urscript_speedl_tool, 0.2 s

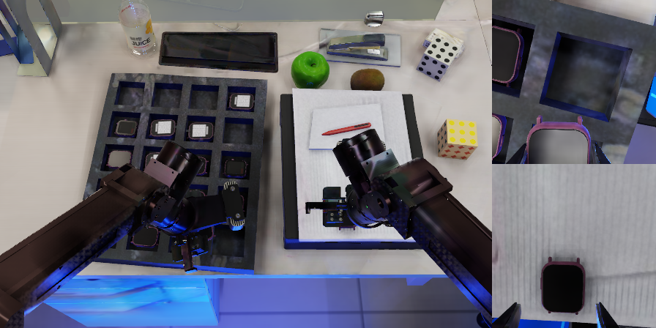R 166 784 304, -6 96 29, 100 6 2, 49. L -85 845 293, 28 95 11, 16 7 -98, 38. Camera 914, 0 90 45, 100 1 0

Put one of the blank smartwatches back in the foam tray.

speedl(in_tool([-0.001, -0.008, 0.004, 0.03, -0.01, -0.04]), a=5) # right
rq_move(113) # right
speedl(in_tool([-0.051, 0.001, 0.005, -0.11, 0.05, 0.32]), a=5) # left
rq_move(174) # left
